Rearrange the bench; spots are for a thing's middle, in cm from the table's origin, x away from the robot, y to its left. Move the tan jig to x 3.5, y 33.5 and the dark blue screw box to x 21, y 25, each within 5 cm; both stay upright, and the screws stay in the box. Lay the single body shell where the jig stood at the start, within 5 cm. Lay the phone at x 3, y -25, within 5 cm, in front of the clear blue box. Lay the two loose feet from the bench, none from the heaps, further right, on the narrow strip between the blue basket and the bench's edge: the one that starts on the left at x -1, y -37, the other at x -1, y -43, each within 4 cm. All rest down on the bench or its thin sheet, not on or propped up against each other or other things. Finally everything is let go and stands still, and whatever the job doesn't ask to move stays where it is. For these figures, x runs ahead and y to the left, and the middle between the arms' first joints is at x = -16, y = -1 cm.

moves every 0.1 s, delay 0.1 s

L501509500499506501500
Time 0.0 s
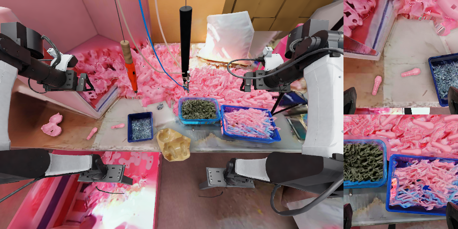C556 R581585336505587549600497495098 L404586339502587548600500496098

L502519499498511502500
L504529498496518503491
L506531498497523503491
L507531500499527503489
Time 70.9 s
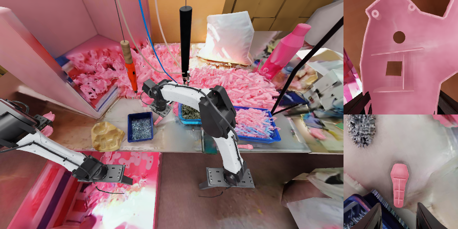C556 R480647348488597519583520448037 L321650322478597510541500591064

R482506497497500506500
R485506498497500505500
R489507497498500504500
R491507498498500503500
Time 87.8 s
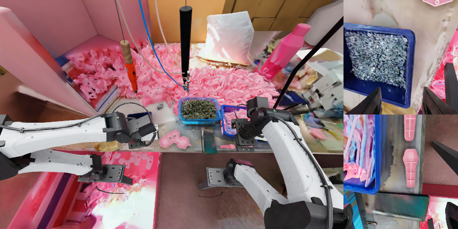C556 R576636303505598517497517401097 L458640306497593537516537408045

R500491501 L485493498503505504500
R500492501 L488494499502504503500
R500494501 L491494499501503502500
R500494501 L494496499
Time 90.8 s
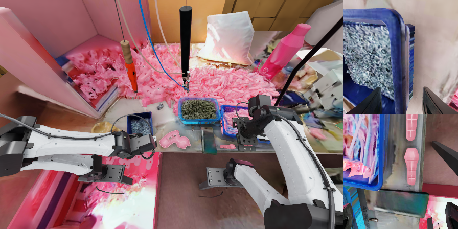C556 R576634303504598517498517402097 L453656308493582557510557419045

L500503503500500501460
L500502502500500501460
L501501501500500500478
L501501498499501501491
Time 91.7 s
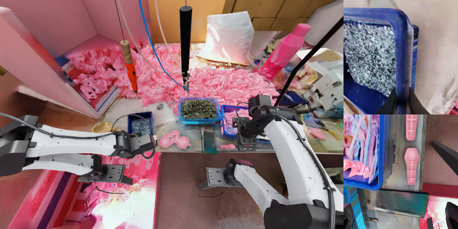C556 R576634303504598517498517402097 L453656308493581558511559420010

L499459490506500501491
L500450493507498499491
L500444495509496496491
L501452503511495495491
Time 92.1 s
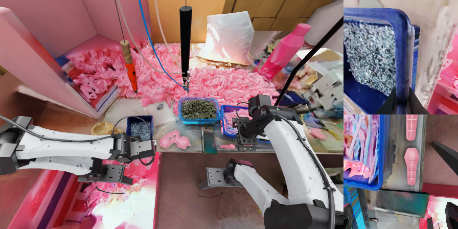C556 R576634303504598517498517402097 L453650301491584554504555416010

L500462509512495495491
L499471513512495496491
L500474514512496496491
L503474515513497495491
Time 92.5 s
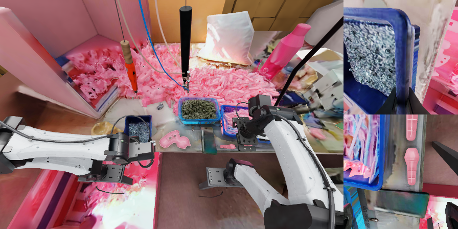C556 R576634303504598517498518402097 L452647299489584554505554416010

L505474516513497494491
L506475516513498494491
L504479515513498496491
L501485514512499499491
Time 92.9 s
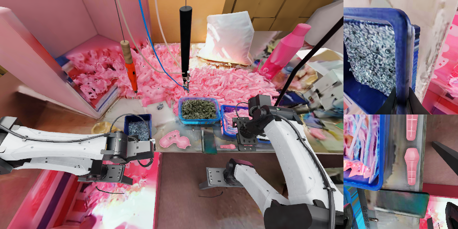C556 R576634303504598517498518402097 L454643300493583555510555417010

L498489513511499501491
L498492511509500502491
L499493509507501501491
L500495507505501501491
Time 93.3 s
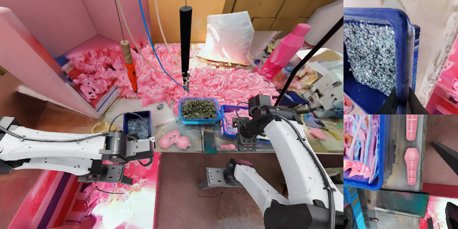C556 R576634303504598517498518402097 L453641302492580560511560421010

L500497505504501500491
L501498503
hold
hold
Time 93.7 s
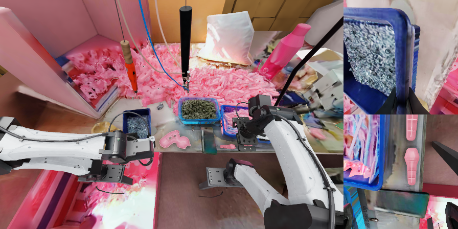C556 R576634303504598517498518402097 L453640303492578563510563423010

hold
hold
hold
L499502499
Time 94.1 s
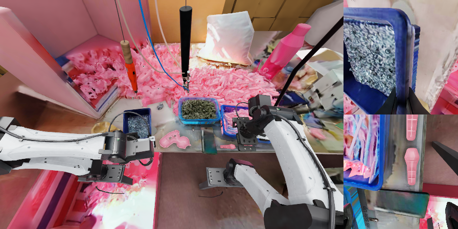C556 R576634303504598517498518402097 L454640303493578563510563423010

L499502499
L499502499
L498502499
L492502510499498501491
L486502520499496501491
L481501531499495501491
L479501535499495501491
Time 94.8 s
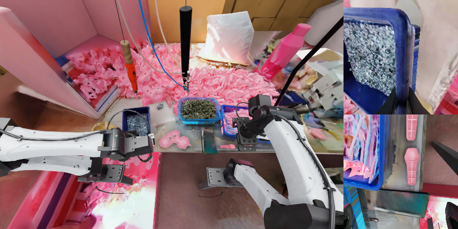C556 R576634303504598517498518402097 L450640309489577563514563424010

L481502535499497501491
L487502536499499499491
L490502538499500497491
L493501540499500495491
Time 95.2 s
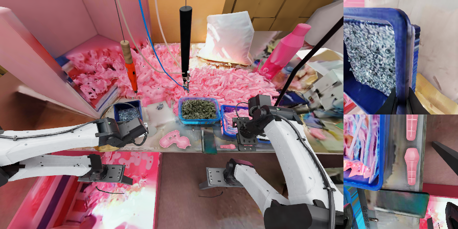C556 R576634303504598517498518402097 L439640320479576561517565426010

L504501529499502493491
L507501530499503492491
L508502535499502491491
L509502534499501489491
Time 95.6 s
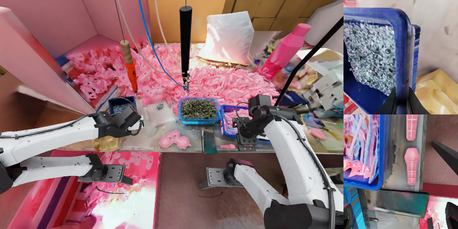C556 R576634303504598517498518402097 L432641328474576559518564425010

L508508536501501489491
L514511538503502487491
L520509535505503486491
L522515528505504486491
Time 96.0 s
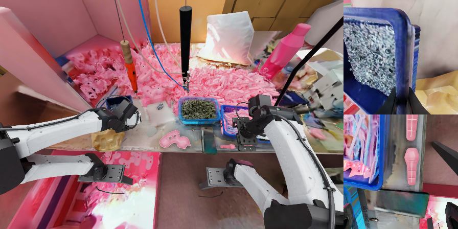C556 R576634303504598517498518402097 L427645335468577555520562424010

L524518520505505486491
L525516518505504486491
L524515517504503486491
L524511518505503485491
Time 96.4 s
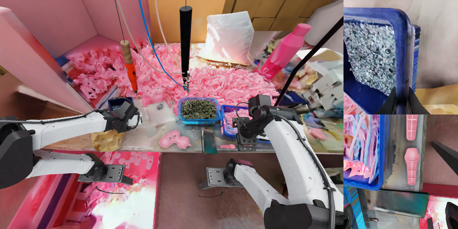C556 R576634303504598517498518402097 L427650335468578554518561423010

L524508519506503485491
L523508517506503485491
L523508517505502485491
L523507516505502486491
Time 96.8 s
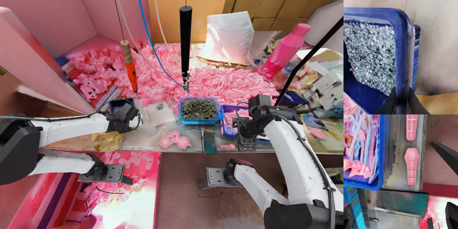C556 R576634303504598517498518402097 L427653336469577555518562424010

L523507516505502486491
L522507515505502486491
L522507514505502486491
L521508513504503487491
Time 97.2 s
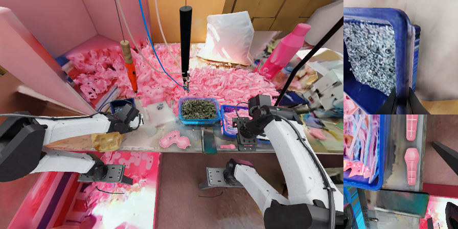C556 R576634303504598517498518402097 L428655337470577557519563425010

L520508511503503487491
L519507510502503488491
L519507509501503488491
L518507509501503489491
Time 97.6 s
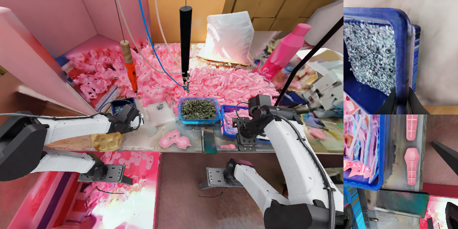C556 R576634303504598517498518402097 L429655338471576558520564426010

L518507509501503489491
L518507509501503489491
L517506507500503489491
L516505505500504490491
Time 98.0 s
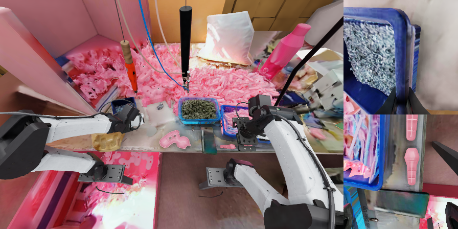C556 R576634303504598517498518402097 L429655339472576559522565427010

L515505503499504491491
L513504501499504493491
L511503500498503495491
L507502499498502497491
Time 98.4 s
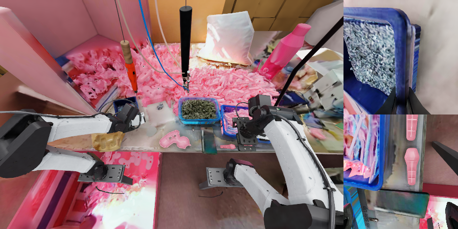C556 R576634303504598517498518402097 L432656340478577560525564427010

L504501498
L502501498
L501501498
hold
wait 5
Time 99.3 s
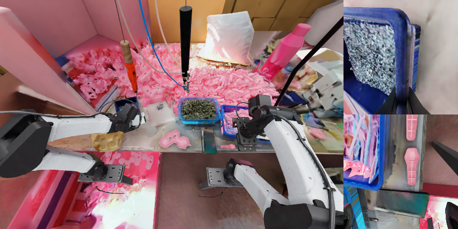C556 R576634303504598517498518402097 L433656340479578560526563427010

hold
hold
hold
hold
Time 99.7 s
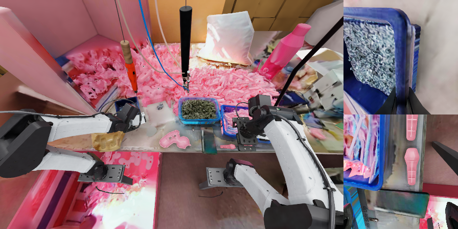C556 R576634303504598517498518402097 L433656340480578559526563426010

L500501499500500500533
L500501499500500500533
L499501498499500500523
L498502497
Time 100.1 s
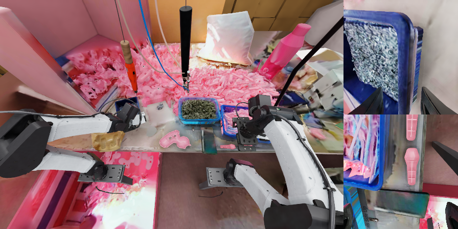C556 R576634303504598517498518402097 L433656341480577560526563427042

L498502497
L498502497
L500494492
L502486487
L504477483
L504473481
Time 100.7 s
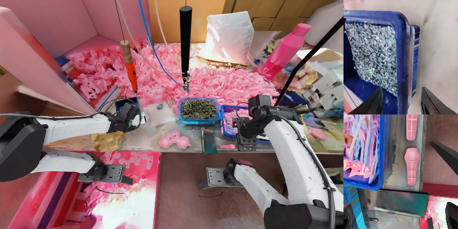C556 R576634303504598517498518402097 L435652339482578560525563426042

L500472481499498502514
L496472481498497503514
L492471484498496503529
L491471487498496503522
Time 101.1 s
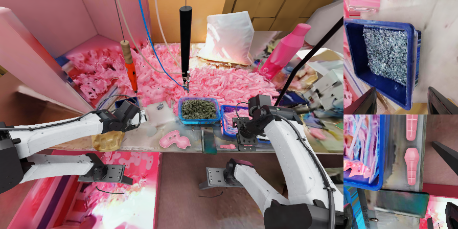C556 R576634303504598517498518402097 L438641335484577561525563427067

L490471489498496504532
L491473490498497504521
L491483492498497504511
L491493493498498504500
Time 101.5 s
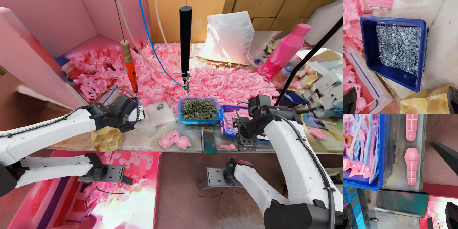C556 R576634303504598517498518402097 L437631333483577561526563427098

L492500494498498503500
L494501496499498503500
L495500498
L496500499
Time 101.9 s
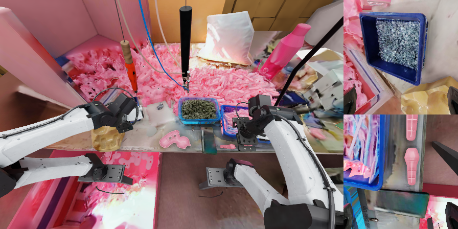C556 R576634303504598517498518402097 L436631332481578559524562426098

L497499500
hold
hold
hold
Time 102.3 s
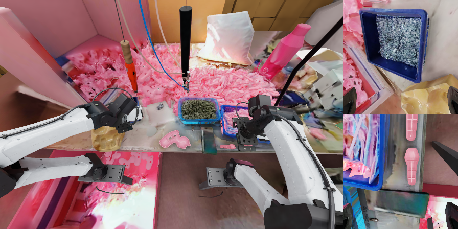C556 R576634303504598517498518402097 L435631332479578559525563426098

hold
hold
hold
hold
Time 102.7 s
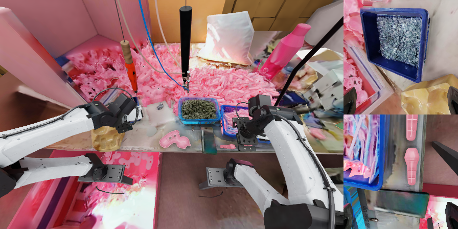C556 R576634303504598517498518402097 L435631332479578559525563426098

hold
hold
hold
hold
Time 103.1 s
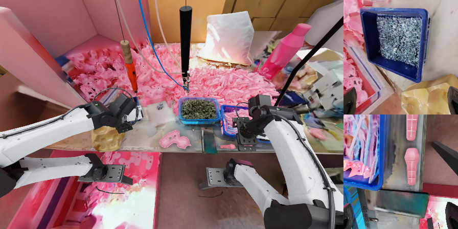C556 R576634303504598517498518402097 L435631332479578559525563426098

hold
hold
hold
hold
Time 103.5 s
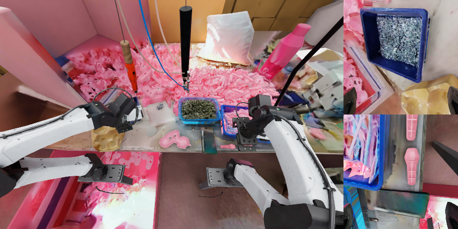C556 R576634303504598517498518402097 L435631332479578560525563426098

done
